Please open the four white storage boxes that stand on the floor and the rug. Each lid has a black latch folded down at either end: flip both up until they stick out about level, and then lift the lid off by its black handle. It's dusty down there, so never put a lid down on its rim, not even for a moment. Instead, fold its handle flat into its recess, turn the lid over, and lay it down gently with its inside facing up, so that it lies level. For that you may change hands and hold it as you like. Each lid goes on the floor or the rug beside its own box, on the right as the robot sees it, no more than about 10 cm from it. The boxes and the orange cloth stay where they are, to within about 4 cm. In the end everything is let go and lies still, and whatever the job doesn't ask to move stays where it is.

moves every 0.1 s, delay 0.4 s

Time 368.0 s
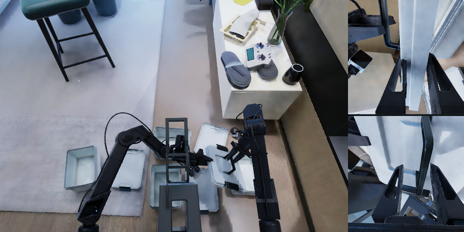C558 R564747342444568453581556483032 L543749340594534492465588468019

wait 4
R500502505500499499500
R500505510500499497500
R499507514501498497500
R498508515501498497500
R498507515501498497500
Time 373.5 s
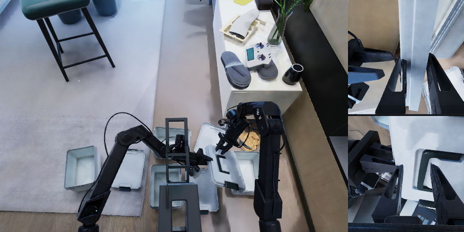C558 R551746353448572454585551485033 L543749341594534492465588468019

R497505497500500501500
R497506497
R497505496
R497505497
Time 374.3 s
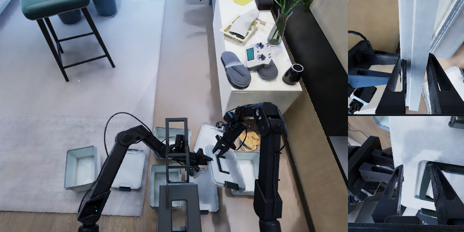C558 R548749352446571454583553484033 L543749341594534492465588468019

R505488503
R506487505
R507486506
R507486506
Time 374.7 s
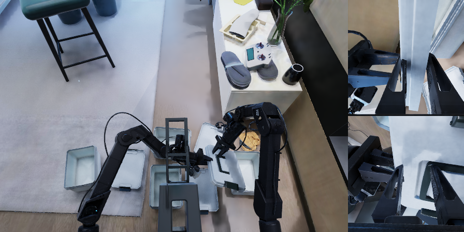C558 R548749351446570452583553484033 L543749341594534492465588468019

R506487506
R506487506
R504492504
R502497502
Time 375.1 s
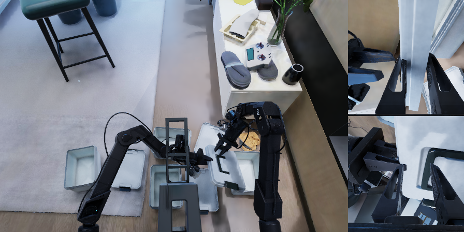C558 R550744353446569452583553484033 L543749341594534492465588468019

hold
hold
R504504499500500499500
R508508498500499497500
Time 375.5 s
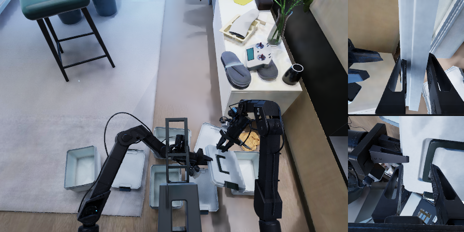C558 R552741354446570453583553484033 L543749341594534492465588468019

R504511496499499497500
R498512495
R493512494
R491511494
R490509495500500502500
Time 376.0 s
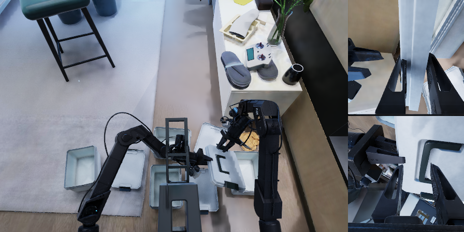C558 R554742355449572453585551485033 L543749341594534492465588468019

R491508496
R493507495499500502500
R494507496
R495507496
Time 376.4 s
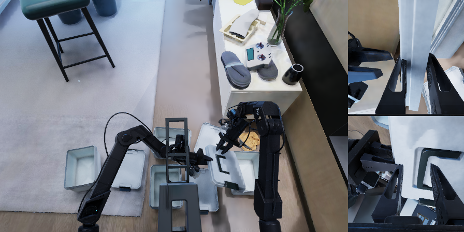C558 R551746354448572454584551485033 L543749341594534492465588468019

R496506496
R497505496499501501500
R497506497
R497506497
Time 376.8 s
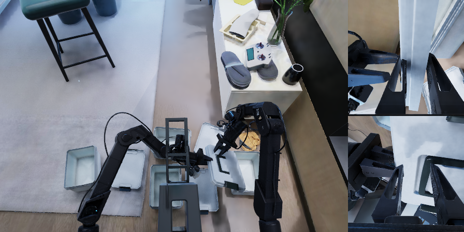C558 R549748353447571454584553485033 L543749341594534492465588468019

R497506497
R498504497
R499503497
R501498499
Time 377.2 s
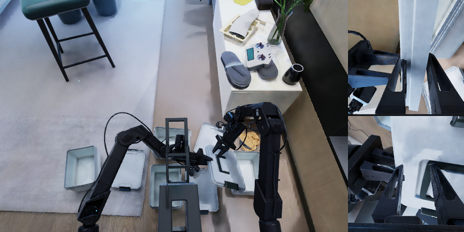C558 R548749352446570454583554484033 L543749341594534492465588468019

R504493501
R505488503
R506487505
R506487506
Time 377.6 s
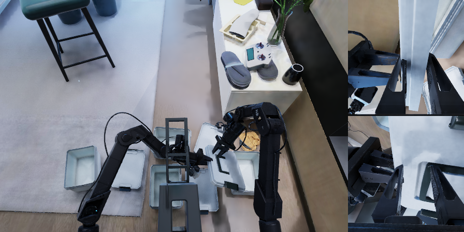C558 R547750352446570454583553484033 L543749341593534492465588468019

R506487506
R506487506
R506487505
R504492504
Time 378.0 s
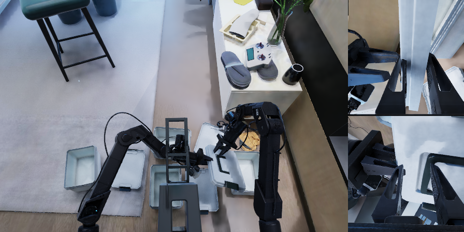C558 R549745352446569452583553483033 L543749341594534492465588468019

R502497502
hold
hold
hold
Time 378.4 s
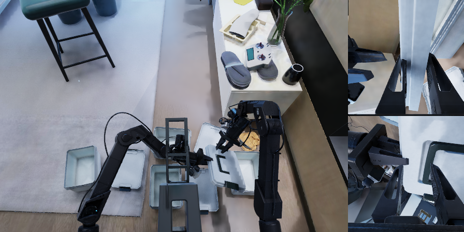C558 R551741354446569452583553483033 L543749341594534492465588468019

R504503499500499499500
R508507497500498497500
R505510496500499496500
R499511496
R494510495
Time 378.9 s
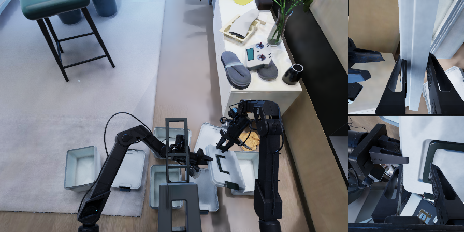C558 R552741354446570453583553484033 L543749341594534492465588468019

R491509495499500502500
R490508495
R491508496499501502500
R493507496
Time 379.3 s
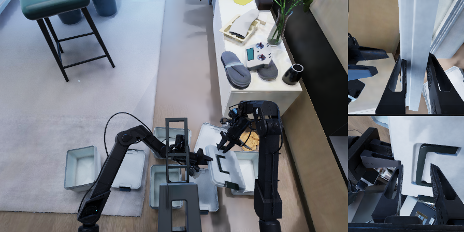C558 R553744354449573454585550485033 L543749341594534492465588468019

R494507496
R495506496
R496506496
R497506497499500501500
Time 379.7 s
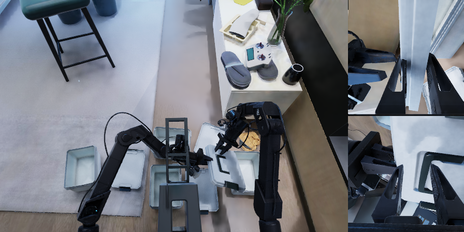C558 R550747353447571454584553485033 L543749341594534492465588468019

R497506497
R497506497
R497505497
R497505496
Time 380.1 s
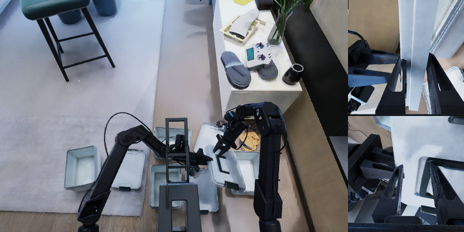C558 R548748352446571454583553484033 L543749341594534492465588468019

R497505496
R498504497
R499503497
R501498499
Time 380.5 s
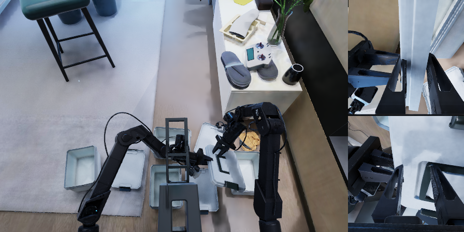C558 R548750352446570454583553484033 L543749341594534492465588468019

R504493501
R505488503
R506488505
R506487506
R506487506
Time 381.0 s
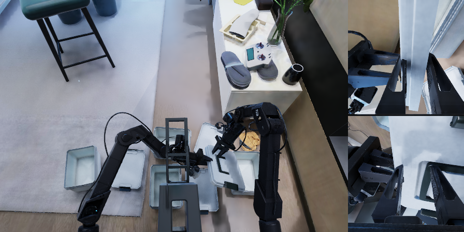C558 R548749351446569452583553484033 L543749341593535492465588468019

R506487506
R506487505
R504492503
R502497502
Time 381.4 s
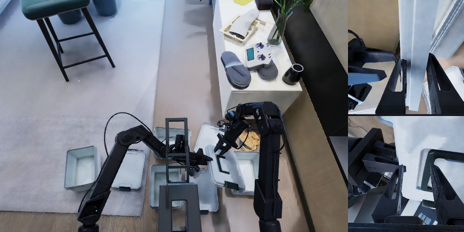C558 R550745353446569452583553483033 L543749341594534492465588468019

hold
hold
hold
hold
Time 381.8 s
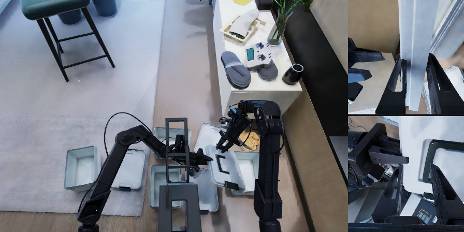C558 R551741354446569452583553484033 L543749341594534492465588468019

R500501501501500501500
R501502502502498501500
R503504504504496501500
R505505506507494501500
R506507508508492501500
R507509510509489502500
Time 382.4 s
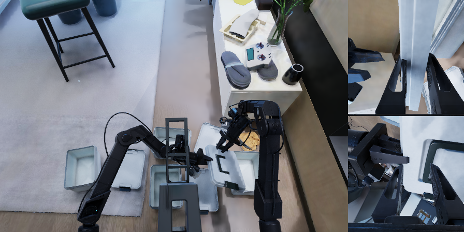C558 R551741354446570453583554485033 L543749341594534492465588468019

R509511512510487502500
R511511512511486502500
R512512513512485502500
R513512514512484501500
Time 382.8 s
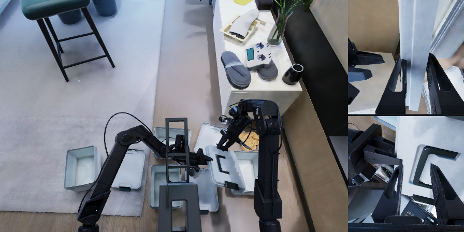C558 R554743358449573455581558502033 L543749341594534492465588468019

R514512515512482501500
R515512515512481502500
R516513515512480502500
R518513514512480501500
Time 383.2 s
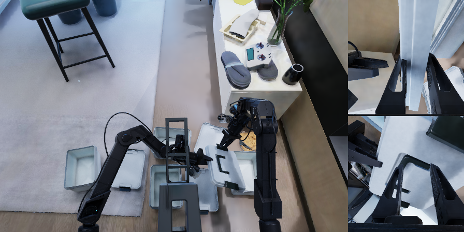C558 R558747363456579458576558530033 L543749341594534492465588468019

R518512514511479501500
R519511514510479500500
R518510514509479500500
R518510513508480500500
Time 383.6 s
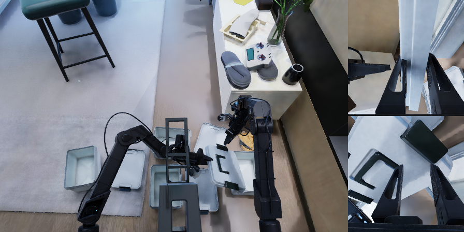C558 R564752368465585461559552561033 L543749341594534492465588468019

R518509512508480501500
R518508510507481500500
R517507509505483499500
R515506509504484499500
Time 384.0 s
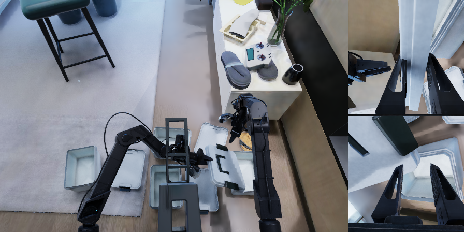C558 R571755374476590464535543583033 L543749341594534492465588468019

R513506508504486500500
R511505506503488500500
R510504505502490499500
R508503503501493499500
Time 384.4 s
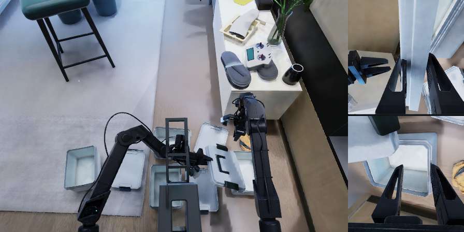C558 R577758378485593467511535593033 L543749341594534492465588468019

R505502502501496500500
R502501500
hold
hold
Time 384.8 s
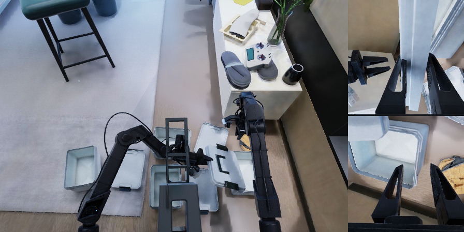C558 R581759380490594468498532595033 L543749341594534492465588468019

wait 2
L500500500479493502490
L500500499458485505490
L500501500452483506490
L500501500452483506490
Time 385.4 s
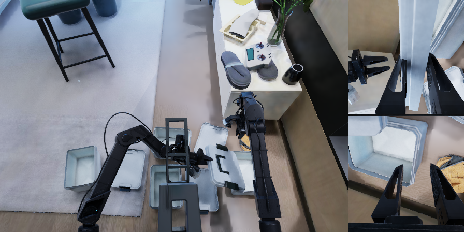C558 R582759380490594469496531595033 L543749341594534492465588468019

L500501500452483506490
L499501500452483506490
L499501500453483506490
L500501500453483506490
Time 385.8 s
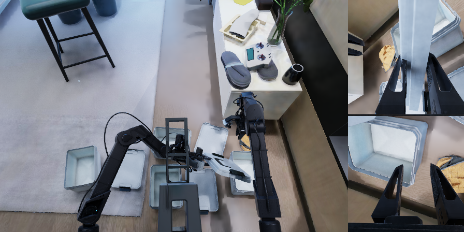C558 R582759380490594469496531595033 L543749341594534492477544413019

L500501499452483506490
L500501499452483506490
L500501499452483506490
L500501499452483506490
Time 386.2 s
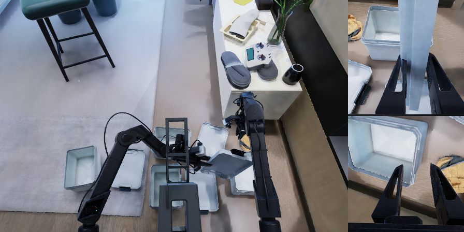C558 R582759380490594469496531595033 L543749341594534492501472404019

L500501499452483506490
L500501499453483506490
L500501499452483506490
L500501499452483506490
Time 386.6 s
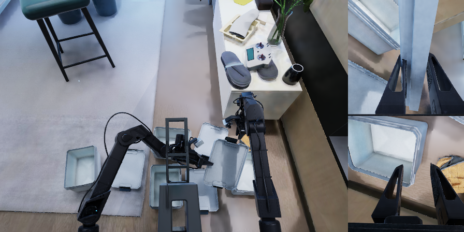C558 R582759380490594469496531595033 L543749341594534492526417451019

L499502499474490503490
L500501499494498501490
hold
hold
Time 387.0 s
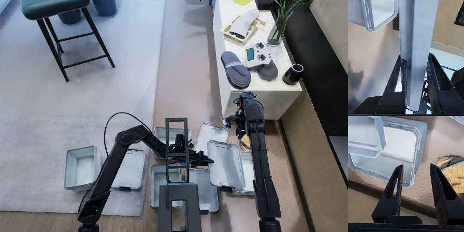C558 R582759380490594469496531595033 L543749341594534492535410527019

hold
hold
hold
R496501496
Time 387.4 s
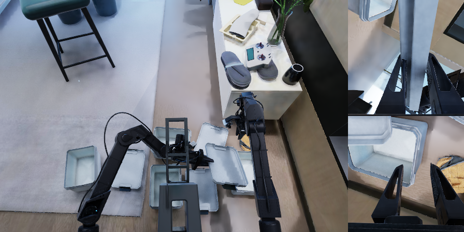C558 R582759380490594469496531595033 L543748341594534492535412532019

R493502492
R489501488
R489500489499500501500
R489500488
R489501489
R492499492
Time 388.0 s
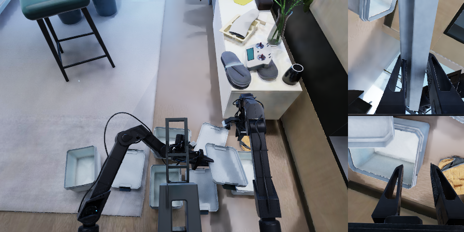C558 R580761378491594468496531595033 L543748341594534492535412532019

R493499493
R493500493
R493500493500500501500
R493501493
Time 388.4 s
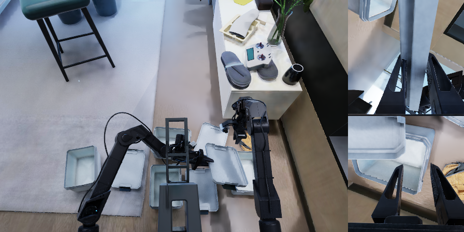C558 R577761374490594467496533594033 L543748341594534492535412532019

R494501494
R494501494499500501500
R496501496
R497502497
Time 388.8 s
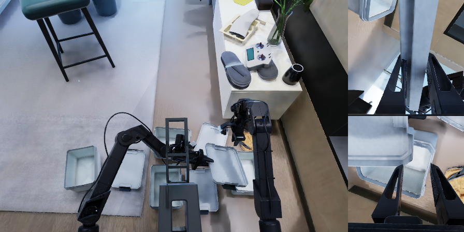C558 R575762371490594468496532595033 L543749341594534492535412532019

R497503497
R497503497
R497503497
R498503498
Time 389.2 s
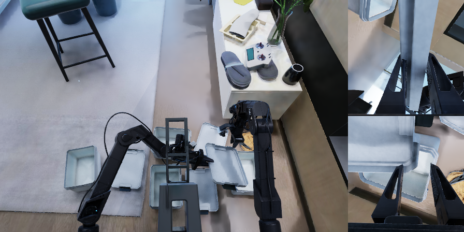C558 R573762369489594467496533594033 L543749341594534492535412532019

R499503498
R499503498
R499503498
R499503499
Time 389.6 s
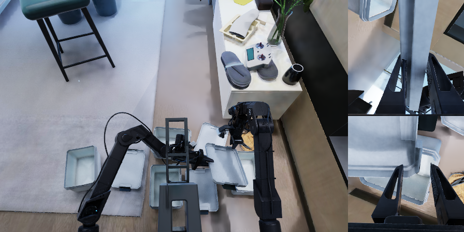C558 R572764368489594467495533594033 L543749341594534492535412532019

R499503499
R499502499
R499502499
R499503499
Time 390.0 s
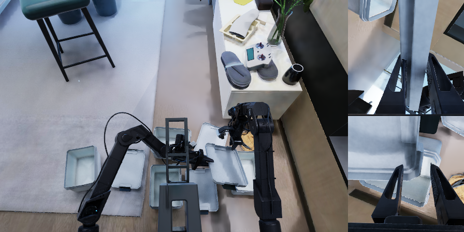C558 R572765368489594467495533594033 L543749341594534492535412532019

R499503499
R499503499
R499503499
R499504498
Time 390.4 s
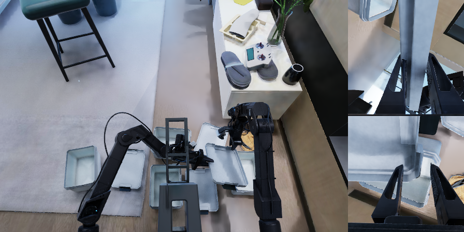C558 R572766368489594467495532595033 L543749341594534492535412532019

R499504498
R499503498500500500467
R499501499500500500467
R500500499500500500481
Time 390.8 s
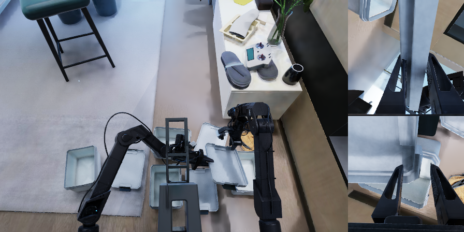C558 R572766367489594468495532595033 L543749341594534492535412532019

hold
hold
hold
hold
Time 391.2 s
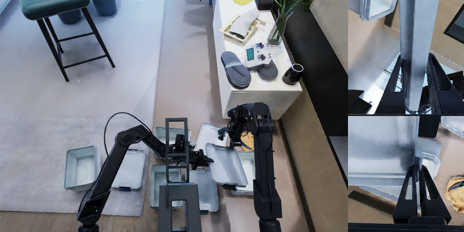C558 R572767367489594468495532595004 L543749341594534492535412532019

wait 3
L500500501501500500540
L500500501501500500540
L500500500500500500540
L500501500500500500540
L500501500500500500533
L499500500500500500518
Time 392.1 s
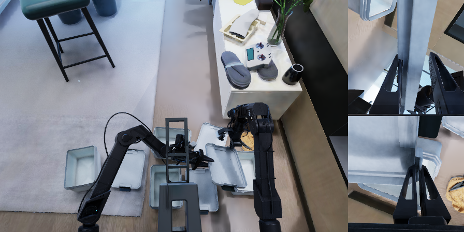C558 R572767367489594468495531595004 L543749341594534491535412532046

L499500500500500500505
hold
hold
hold
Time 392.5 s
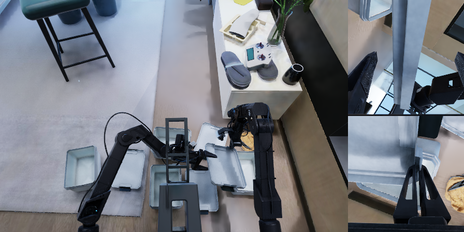C558 R572767367489594468495531595004 L543749341594534492535412532092

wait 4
R502501501
R507504502500500499497
R515507504501500498497
R525511505501500496497
R534512509502499495497
R542513510503499494497
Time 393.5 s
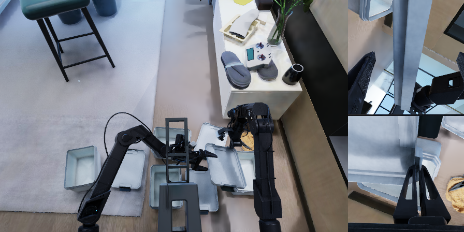C558 R572768367489594468496532595004 L543749341594534492535412532092

R550511510504500492497
R558508510505499491497
R564503510506498491497
R568498508506498490497
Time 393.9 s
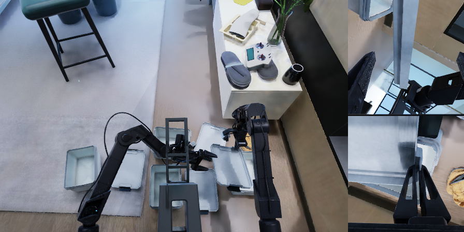C558 R584772369493595469496531595004 L543749341594534491535412532092

R571492506505498489497
R571486505505497489497
R569480504506496489497
R564475502506496490497
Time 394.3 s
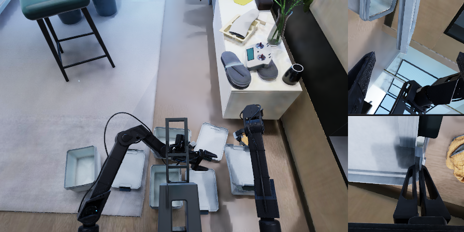C558 R606774372504597476496525597004 L543749341594534491535412532092

R558472500505496490497
R551472500504496490497
R541475499503496492497
R530480500502497494497
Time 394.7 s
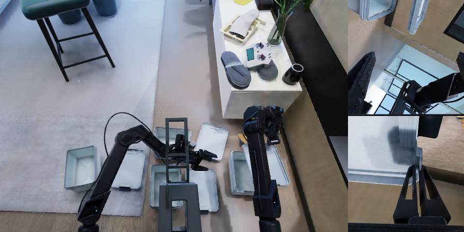C558 R631767374516597483494518598004 L543749341594534491535412532092

R519487501501498496497
R509494502501498498497
R503497501
R502499501
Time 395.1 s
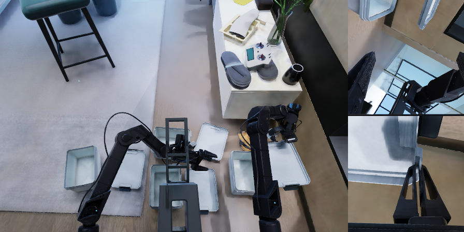C558 R647758373526596488492515599003 L543749341594534491535412532092

R502499501
R502499502
R502499502
R502499501
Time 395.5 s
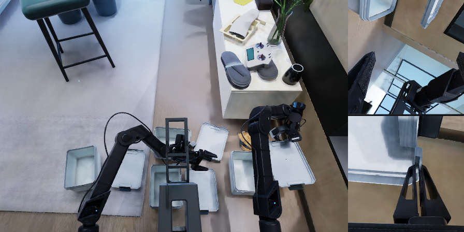C558 R649757373527596489492514599003 L543749341594534491535412532092

hold
hold
R506508500501501500497
R520531498502504502497
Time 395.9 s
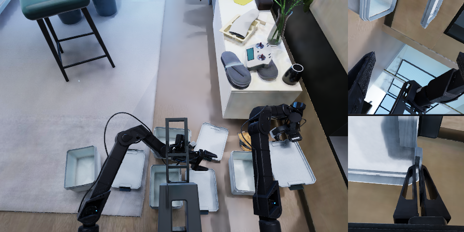C558 R649756374527596489491514599003 L543749341594534491535412532092

R534559491504507504497
R537581483505509506497
R528580481504509506497
R514559484502506505497
